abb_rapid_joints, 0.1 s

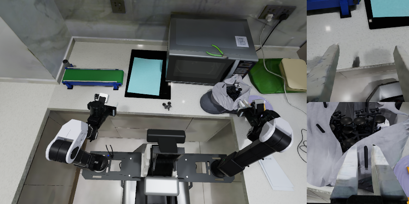R joints -39 105 -15 -67 45 -18, 332 -442 168, 96 14 -26, 15 -99 2, 20. L joints -9 91 -11 -48 -3 -2, 306 283 147, 85 -17 -51, -19 -98 0, 65. Camera -105 49 970, 46 0 -89, 3 -100 2
T_ROB_R: MoveAbsJ [-39.2,104.9,-14.7,-67.4,45.4,-17.8], vmax, fine, tool0;
T_ROB_R: g_MoveTo 19.9;
T_ROB_L: MoveAbsJ [-9.3,91.0,-11.1,-48.1,-3.3,-2.3], vmax, fine, tool0;
T_ROB_L: g_MoveTo 64.8;

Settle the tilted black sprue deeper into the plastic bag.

T_ROB_R: MoveAbsJ [-39.2,106.9,-13.7,-69.6,45.3,-17.6], vmax, fine, tool0;
T_ROB_R: g_MoveTo 19.6;
T_ROB_L: g_MoveTo 65.0;
